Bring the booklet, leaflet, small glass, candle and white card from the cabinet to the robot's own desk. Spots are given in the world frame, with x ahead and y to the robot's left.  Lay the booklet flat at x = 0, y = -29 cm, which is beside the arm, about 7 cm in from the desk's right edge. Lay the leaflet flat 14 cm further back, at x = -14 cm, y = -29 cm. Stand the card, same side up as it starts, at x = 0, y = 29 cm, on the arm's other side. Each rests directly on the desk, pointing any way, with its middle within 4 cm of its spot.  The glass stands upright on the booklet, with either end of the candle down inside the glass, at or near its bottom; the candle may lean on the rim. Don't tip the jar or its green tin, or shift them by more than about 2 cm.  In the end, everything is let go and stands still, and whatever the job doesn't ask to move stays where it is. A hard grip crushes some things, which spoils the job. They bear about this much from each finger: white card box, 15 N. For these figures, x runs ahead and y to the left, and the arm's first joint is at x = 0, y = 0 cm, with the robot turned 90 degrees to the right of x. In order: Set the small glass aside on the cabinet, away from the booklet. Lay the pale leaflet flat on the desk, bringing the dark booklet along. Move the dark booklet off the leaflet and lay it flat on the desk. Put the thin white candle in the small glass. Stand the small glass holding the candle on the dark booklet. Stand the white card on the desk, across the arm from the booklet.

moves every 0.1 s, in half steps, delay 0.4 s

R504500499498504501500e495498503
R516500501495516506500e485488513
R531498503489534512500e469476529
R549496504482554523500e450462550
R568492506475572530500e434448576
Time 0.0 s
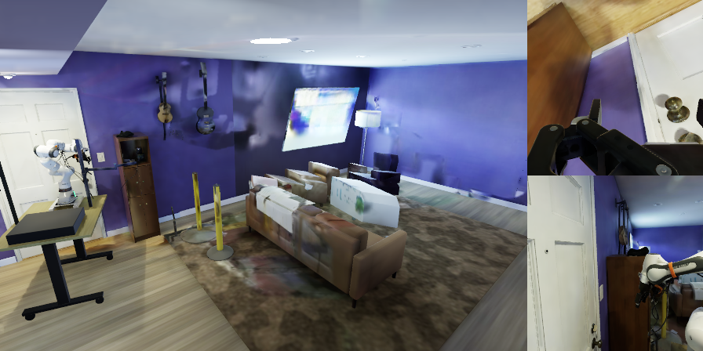C519 R000740999497597524401501484089e000664927

R581492514468588537500e427438605
R588490524463602545500e432432636
R593492535459612553500e446432663
R599494547458618562500e469438686
R609494560458622569500e500448698
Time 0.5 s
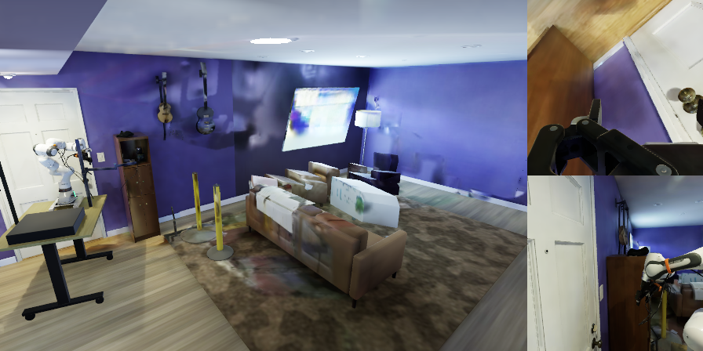C519 R000740999491598519401489512089e000661933

R622492573461622576500e535462703
R636490582466620583500e571480695
R655486584473616590500e606498678
R671480580480610593500e633514654
R689474570488602594500e651530624
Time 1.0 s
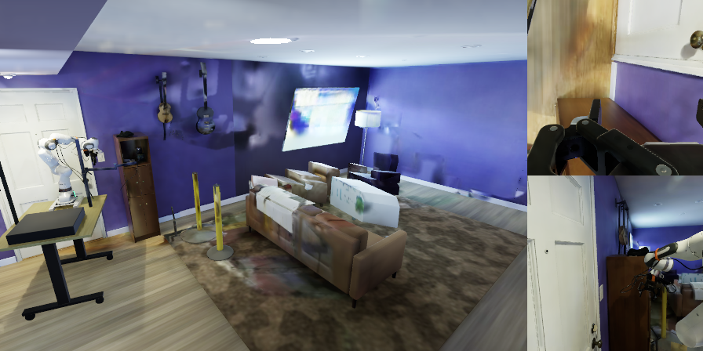C519 R000738999466593515446468578089e000651956

R700468555494592592500e659544593
R705464534501582588500e660552563
R701462515509570582500e653558534
R687458498513558574500e640560511
R661460489514546561500e620556496
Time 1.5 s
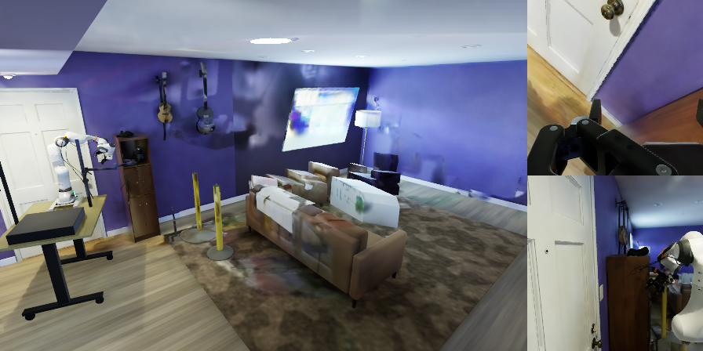C519 R001736999439568542532472591089e000650983

R627464489515534548500e592548491
R583468496511520534500e562534491
R543474502508510521500e535520495
R516476508502502513500
R501478509501500509500
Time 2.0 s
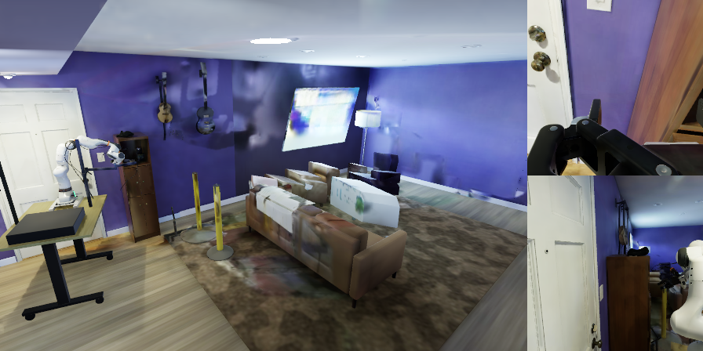C519 R037732999441536573576493565089e000659989

R497480507502500506500
R500482503502500506500
R500484500502500506500
R502488499
R502492499
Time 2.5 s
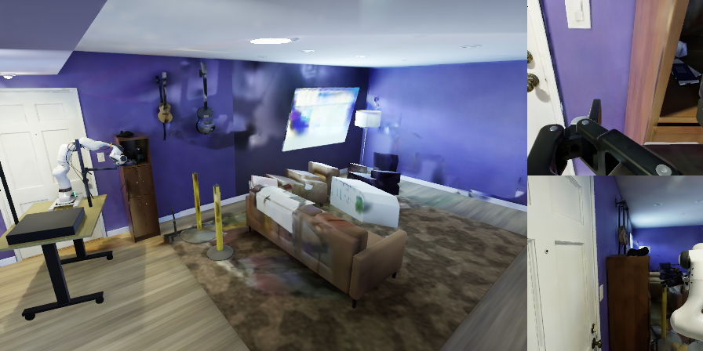C519 R045730999443528577580498560089e000663988

hold
hold
hold
hold
hold
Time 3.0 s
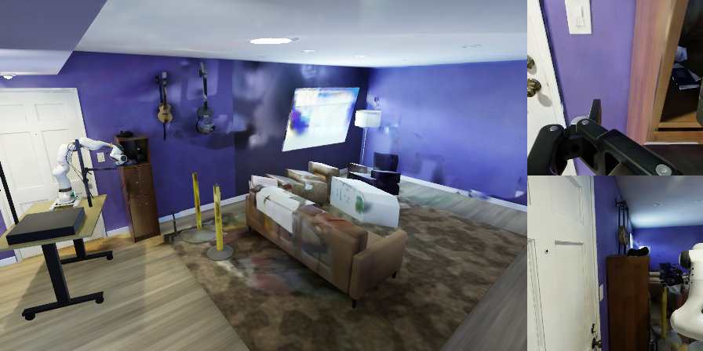C519 R045728999442526577580499560089e000663988

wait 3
R516508523496502498500
R534516545492504496500
R550526567491506494500
R545528564491506494500
R548532571490504492500
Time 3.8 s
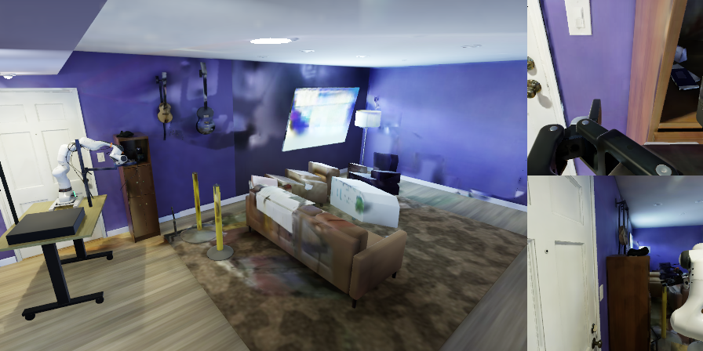C519 R045728999442526577580500560089e000663988

R553534575489506491500
R562534581488506489500
R551530565489504491500
R550534567489504491500
R554538570486504490500
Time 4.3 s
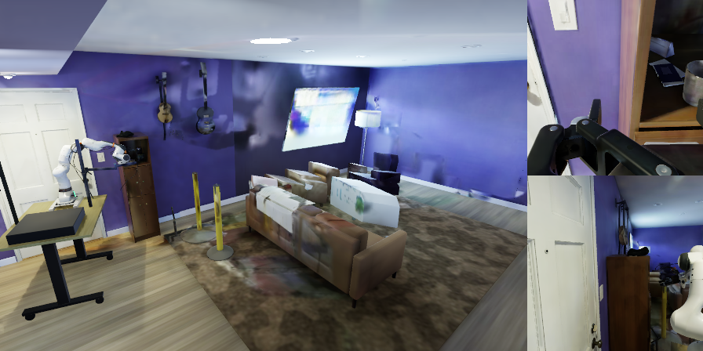C519 R052730999445529578582500558089e000667992

R558542579485506489500
R546536565485504489500
R538540571486502490500
R533542577486502490500
R529542580488504489500
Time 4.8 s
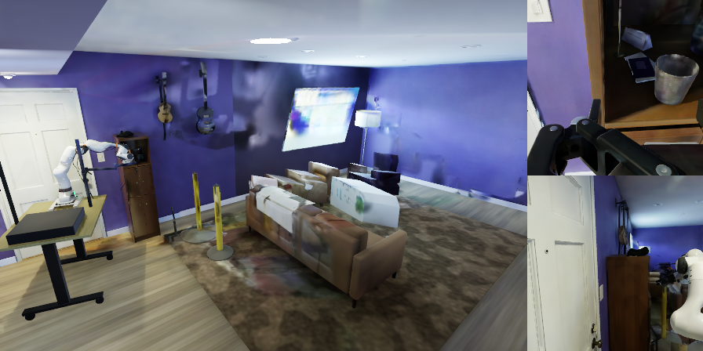C519 R060734999448534579584501555089e000674997

R509548586488502489500
R492550589490502490500
R488540567491500491500
R481536563493500493500
R480530555493502493500
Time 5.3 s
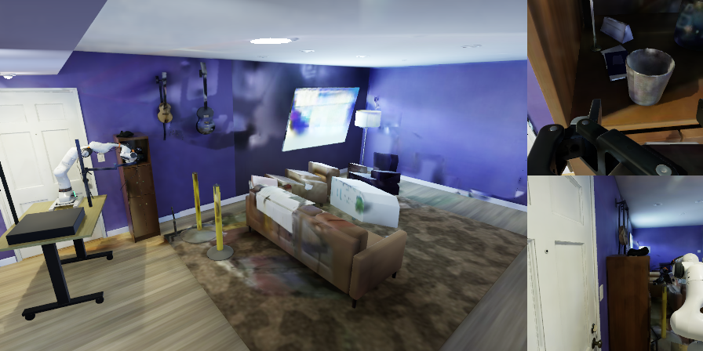C519 R066739999451539578585501553089e000682999

R480528551494502492500
R481526545494502492500
R482524540495502493500
R485520535495502493500
R489518530495502493500
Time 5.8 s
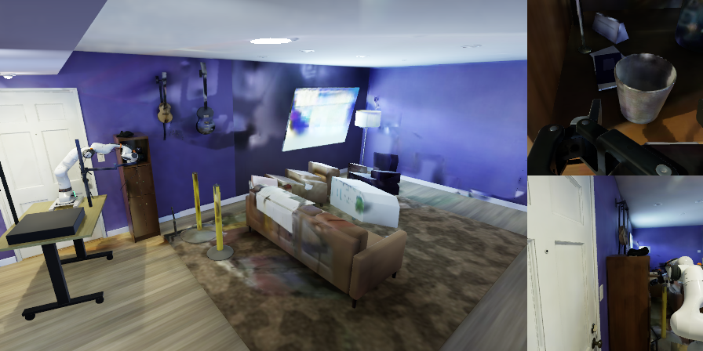C519 R062744999451541577585501553089e000687999

R491516526495502493500
R491516526497502495500
R493516525497502495500
R491516526497502495500
R495514523497502495500
